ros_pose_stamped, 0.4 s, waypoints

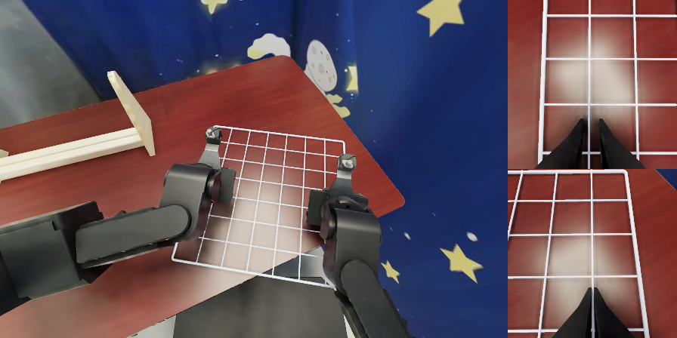R 419 -139 14, 64 -11 -76, -17 -99 0, 2. L 457 105 15, 47 -8 -88, -16 -99 0, 16. Base. Camera 219 24 476, 51 -1 -86, -1 -100 0
right_pose: {position: {x: 0.4186, y: -0.1388, z: 0.0135}, orientation: {x: 0.935, y: -0.079, z: 0.345, w: 0.029}}
right_gripper: {position: 0.0021}
left_pose: {position: {x: 0.4567, y: 0.1045, z: 0.0150}, orientation: {x: 0.966, y: -0.080, z: 0.247, w: 0.019}}
left_gripper: {position: 0.0157}
base: {forward: 0.0000, left: 0.0000, turn_left: 0.000}

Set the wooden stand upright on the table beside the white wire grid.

right_pose: {position: {x: 0.4186, y: -0.1389, z: 0.0135}, orientation: {x: 0.935, y: -0.079, z: 0.345, w: 0.029}}
right_gripper: {position: 0.0000}
left_pose: {position: {x: 0.4544, y: 0.1046, z: 0.0502}, orientation: {x: 0.966, y: -0.105, z: 0.235, w: 0.026}}
left_gripper: {position: 0.0378}
